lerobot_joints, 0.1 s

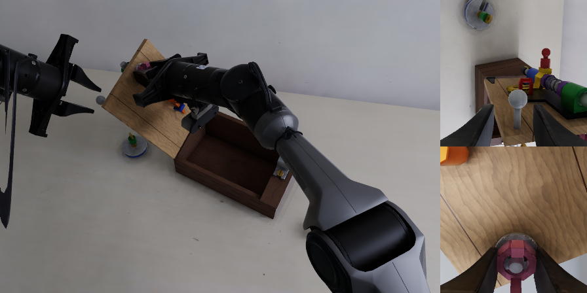R joints 36 129 -116 66 31 115, 452 162 280, 39 87 -31, -89 44 11, 29. L joints 5 88 -78 -27 60 -61, 380 250 270, 48 -36 -80, 82 -15 56, 33. Camera 9 -63 697, 59 12 -80, 20 -98 0
{"right_j1.pos": 36.4, "right_j2.pos": 128.7, "right_j3.pos": -116.1, "right_j4.pos": 66.0, "right_j5.pos": 30.6, "right_j6.pos": 115.0, "right_grip.pos": 29, "left_j1.pos": 5.4, "left_j2.pos": 87.8, "left_j3.pos": -78.0, "left_j4.pos": -27.2, "left_j5.pos": 59.8, "left_j6.pos": -61.1, "left_grip.pos": 33}

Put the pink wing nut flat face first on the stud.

{"right_j1.pos": 36.8, "right_j2.pos": 128.6, "right_j3.pos": -115.5, "right_j4.pos": 66.9, "right_j5.pos": 29.6, "right_j6.pos": 115.1, "right_grip.pos": 55, "left_j1.pos": 5.4, "left_j2.pos": 87.8, "left_j3.pos": -78.0, "left_j4.pos": -27.2, "left_j5.pos": 59.8, "left_j6.pos": -61.1, "left_grip.pos": 34}
